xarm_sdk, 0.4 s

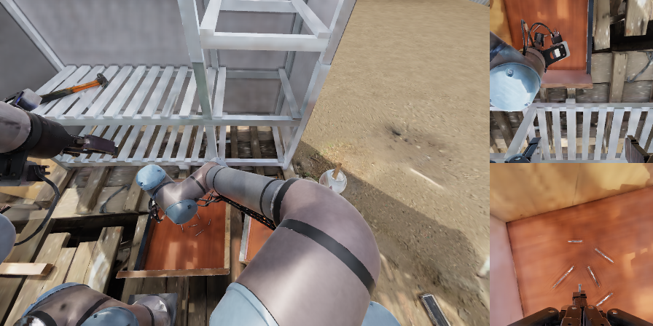R 370 242 164, 5 -7 -100, -97 25 -7, 1. L 378 367 553, 47 0 -88, 0 100 0, 87. Camera 86 3 897, 59 -2 -81, -2 -100 1
right.set_servo_cartesian([369.7, 242.1, 164.0, -176.3, -2.9, -104.9])
right.set_gripper_position(10)
left.set_servo_cartesian([377.9, 366.9, 553.4, 179.8, 28.2, 179.7])
left.set_gripper_position(848)

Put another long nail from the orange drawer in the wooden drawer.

right.set_servo_cartesian([372.6, 336.3, 77.9, -176.6, -1.4, -104.9])
right.set_gripper_position(0)
left.set_gripper_position(849)
